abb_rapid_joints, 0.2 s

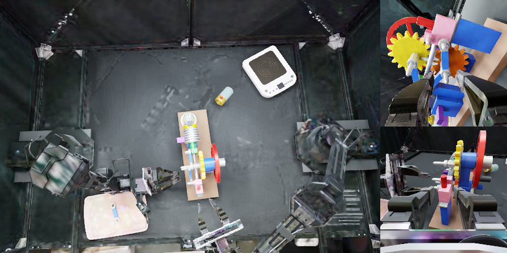R joints 46 47 -23 -68 107 -56, -188 -22 153, 91 35 -22, 35 -93 -5, 29. L joints -32 27 56 -38 -86 77, -100 71 94, 10 -100 0, -32 -4 -95, 29. Camera -158 24 1053, 23 -1 -97, -4 -100 0
T_ROB_R: MoveAbsJ [46.3,46.7,-23.4,-68.3,106.9,-55.5], vmax, fine, tool0;
T_ROB_R: g_MoveTo 29.0;
T_ROB_L: MoveAbsJ [-32.4,27.4,56.0,-37.6,-85.6,76.5], vmax, fine, tool0;
T_ROB_L: g_MoveTo 28.7;

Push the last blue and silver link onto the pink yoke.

T_ROB_R: g_MoveTo 29.6;
T_ROB_L: MoveAbsJ [-33.4,23.3,56.4,-37.9,-80.7,77.2], vmax, fine, tool0;
T_ROB_L: g_MoveTo 30.3;
